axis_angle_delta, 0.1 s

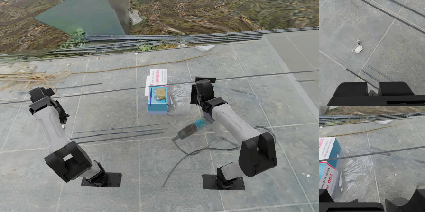R 388 -200 176, 82 -3 -57, -4 -100 0, 56. L 222 484 191, 39 32 -86, 64 -77 0, 0. Camera -198 -22 946, 57 4 -82, 3 -100 -3

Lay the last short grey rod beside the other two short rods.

done
